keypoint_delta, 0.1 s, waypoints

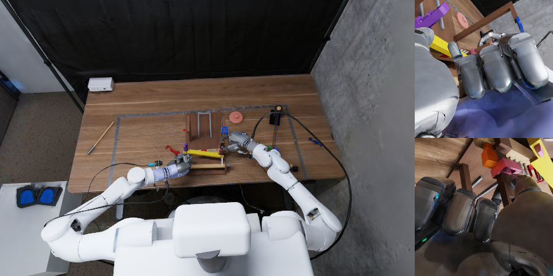R 80 1199 617, -50 87 -3, 6 0 -100, 8, tips -55 -157 232, -54 -172 233, -27 -148 136, -6 -149 133, 15 -156 127. L -108 1169 550, 14 25 96, 99 -8 -12, 24, tips -53 155 228, -52 186 228, -23 156 128, -5 159 123, 14 165 116. Camera 1304, 0 87 48, 100 0 0

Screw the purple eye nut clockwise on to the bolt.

R500501500501499492500499509t500500500i500500500m500500500 L514500483493499504476505498t499499500i499502500r500500500
